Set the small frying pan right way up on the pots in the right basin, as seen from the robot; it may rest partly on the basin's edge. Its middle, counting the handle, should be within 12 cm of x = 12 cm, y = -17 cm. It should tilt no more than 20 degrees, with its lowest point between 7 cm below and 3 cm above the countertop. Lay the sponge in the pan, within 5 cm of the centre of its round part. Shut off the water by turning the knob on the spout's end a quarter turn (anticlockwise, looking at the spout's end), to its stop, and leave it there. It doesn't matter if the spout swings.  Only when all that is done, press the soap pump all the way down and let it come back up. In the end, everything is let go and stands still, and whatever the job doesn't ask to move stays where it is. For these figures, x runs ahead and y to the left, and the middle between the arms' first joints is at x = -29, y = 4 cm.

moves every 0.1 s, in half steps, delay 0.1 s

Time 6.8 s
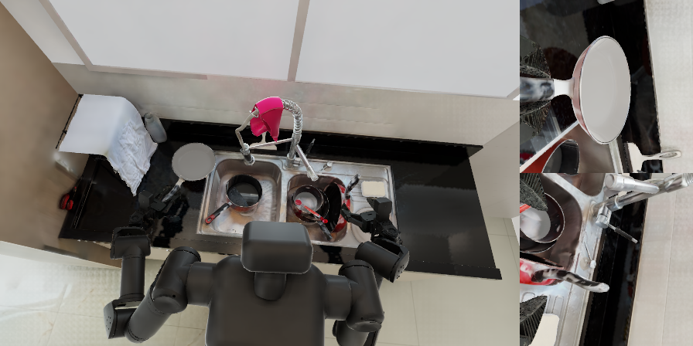C566 R597769344483559579598503519095e578758228 L412801367539546580590500456028e409746235

hold
R502500502499498504500 L505500495
R502498502498498509500 L512500490500502500490
R509494506493496516500 L526500479500506498490
R510492508490492522500 L537502469500506498490
R519486515490492524500 L549504458500508500490
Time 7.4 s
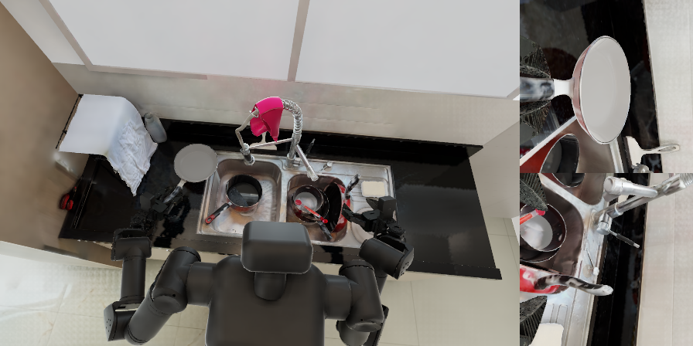C566 R597769344475560576597513521095e582758232 L415801365541545579589500454028e410746233

R519486515489490529500 L556506451500510500490
R516488511494494520500 L541506461500508498490
R518488511493494518500 L541506461498508498490
R510490508489490527500 L551504456500510500490
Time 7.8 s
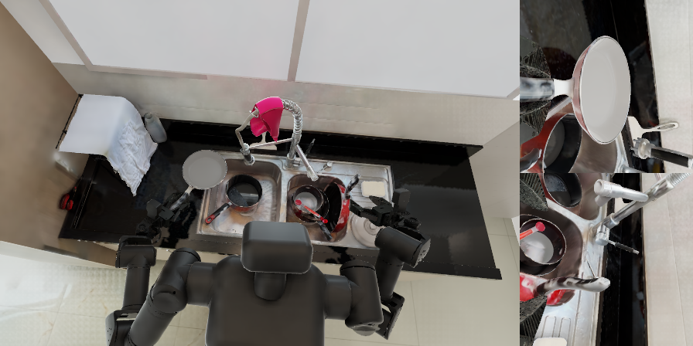C566 R598768346458559569590533526095e595756242 L425801357546544577586500449028e413744226

R518490511492494520500 L549502460500508500490
R516488511492494520500 L547506458500508498490
R512488508489492527500 L552504453500510500490
R514490510492494520500 L547506456498508500490
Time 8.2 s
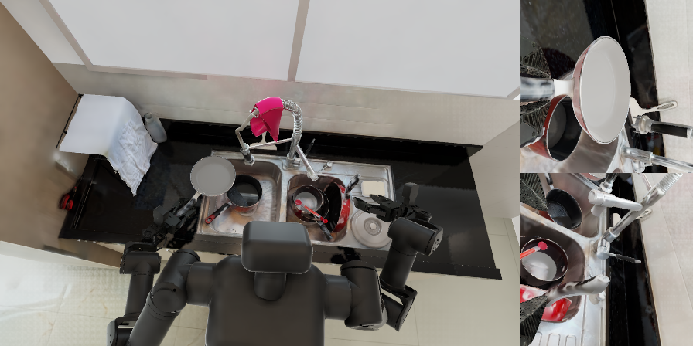C566 R601766347444556561582550528095e604752248 L435801348551543574582501443028e415741220

R512492510490494522500 L549504460500508498490
R508490509487492529500 L557502457500510498490
R512490508490494520500 L550504462500508498490
R515494505489498518500e543466510 L553504467500506498490
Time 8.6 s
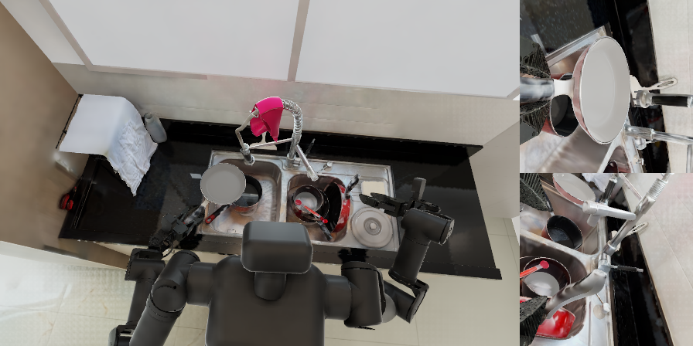C566 R603765349434551555572563528095e610747252 L443801342555543572579500439028e417739216

R515496503486500525500e545460503 L563504470500506500490
R522498500489504518500 L556502475500506498490e496486489
R524504495490510514500 L558502483500506498490e493490495
R521510492487516517500 L568504483498506500490
